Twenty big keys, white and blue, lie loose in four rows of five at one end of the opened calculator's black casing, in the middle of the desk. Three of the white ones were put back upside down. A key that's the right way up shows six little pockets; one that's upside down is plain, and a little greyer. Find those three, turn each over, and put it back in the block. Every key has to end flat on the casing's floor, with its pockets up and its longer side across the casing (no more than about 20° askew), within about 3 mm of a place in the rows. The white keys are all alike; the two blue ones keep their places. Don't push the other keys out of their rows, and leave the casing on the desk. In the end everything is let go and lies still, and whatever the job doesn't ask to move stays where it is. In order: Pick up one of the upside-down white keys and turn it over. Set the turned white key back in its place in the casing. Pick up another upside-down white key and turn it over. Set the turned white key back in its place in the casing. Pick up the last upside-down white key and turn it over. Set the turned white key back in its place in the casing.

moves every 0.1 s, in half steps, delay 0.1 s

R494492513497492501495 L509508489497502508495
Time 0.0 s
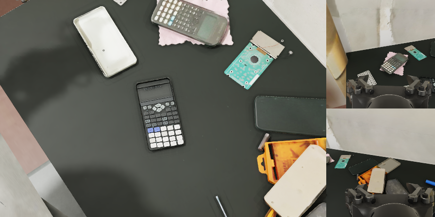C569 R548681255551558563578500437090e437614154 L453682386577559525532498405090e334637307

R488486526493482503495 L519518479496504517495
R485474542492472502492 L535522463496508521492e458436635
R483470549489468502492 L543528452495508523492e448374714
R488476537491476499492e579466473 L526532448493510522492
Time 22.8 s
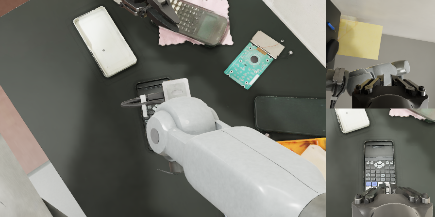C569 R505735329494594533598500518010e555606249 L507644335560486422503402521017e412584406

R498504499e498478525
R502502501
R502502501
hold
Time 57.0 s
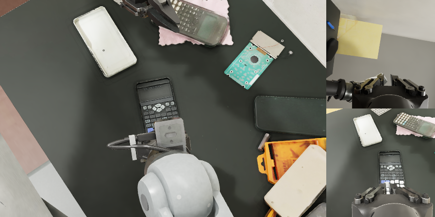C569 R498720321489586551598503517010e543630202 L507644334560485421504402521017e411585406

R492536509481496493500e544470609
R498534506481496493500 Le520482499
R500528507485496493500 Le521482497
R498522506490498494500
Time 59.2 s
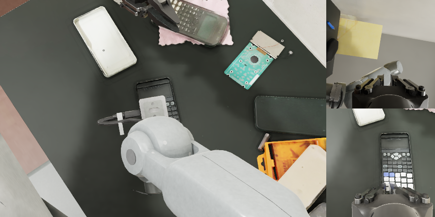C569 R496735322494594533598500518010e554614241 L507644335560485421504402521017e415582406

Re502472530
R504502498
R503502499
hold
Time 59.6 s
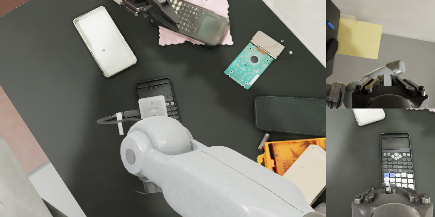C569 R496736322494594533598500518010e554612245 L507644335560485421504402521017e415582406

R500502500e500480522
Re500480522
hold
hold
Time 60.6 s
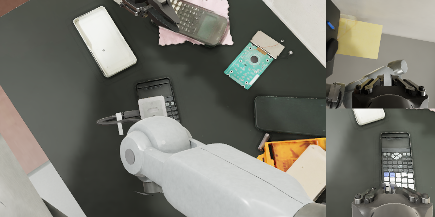C569 R496736322494594533598500518012e554610248 L507644335560485421504402521017e415582406

R500500500500500500505
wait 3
R498498499
R498496499
R500492500
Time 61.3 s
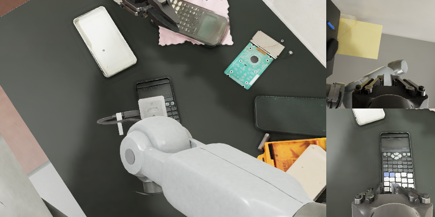C569 R496736322494594533598500518019e554609248 L507644335560485421504402521017e415582406

R503488499e502478508
R502474497500500500521e504466505
R502460494501498498521
R505452482501498498515
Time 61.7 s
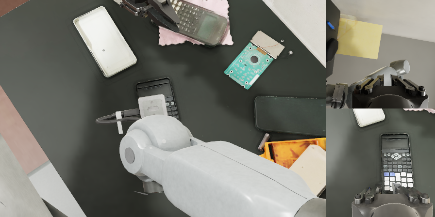C569 R496732321494594533598500518030e555605248 L507644335560485421504402521017e415582406

R511452469
R512458467
R511462469e506452473
R507478481e502464489
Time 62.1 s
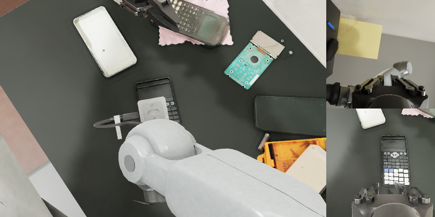C569 R496724316494594533598500519039e556599243 L507644335560485421504402521017e415582406

R506490494
hold
hold
hold
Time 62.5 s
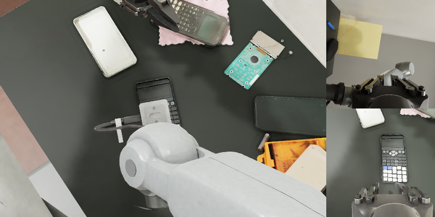C569 R497722315494594533598499519039e557595242 L507644335560485421504402521017e415582406

hold
hold
hold
hold
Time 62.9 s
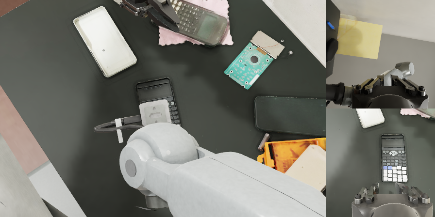C569 R497722315494594533598499519039e557595242 L507644335560485421504402521017e415582406

hold
hold
hold
hold
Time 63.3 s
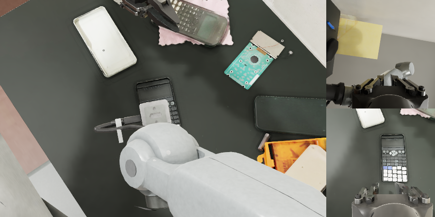C569 R497722315494594533598499519039e557595242 L507644335560485421504402521017e415582406

hold
hold
hold
hold
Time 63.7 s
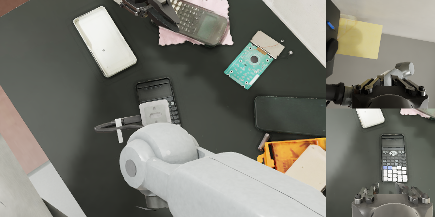C569 R497722315494594533598499519039e557595242 L507644335560485421504402521017e415582406

done
